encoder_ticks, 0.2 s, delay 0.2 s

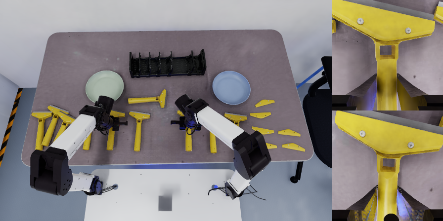R joints 35 104 72 -57 1 36, 268 -112 50, 0 1 -100, -2 -100 -1, 23. L joints -12 88 53 -48 -1 -11, 269 247 47, 10 -1 -99, -1 -100 1, 24. Camera 11 -6 964, 35 0 -94, 1 -100 0
2444,3230,2866,1404,2059,2461,23,1909,3050,2652,1504,2035,1925,24

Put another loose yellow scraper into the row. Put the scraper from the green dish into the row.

2442,3258,2824,1471,2058,2459,0,1908,3083,2610,1577,2034,1924,0
